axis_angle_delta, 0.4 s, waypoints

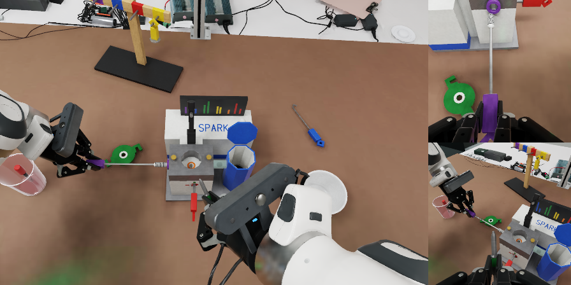R 184 -22 339, 60 45 -67, 60 -80 0, 10. L 351 267 113, 0 -59 -81, -100 1 0, 21. Camera 12 5 848, 49 -5 -87, 1 -100 7

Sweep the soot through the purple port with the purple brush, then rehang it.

right gripper: 0.0
left position: -0.8 -0.1 1.2; rotation: -1.00 -0.05 0.01 2.7; gripper: 0.0
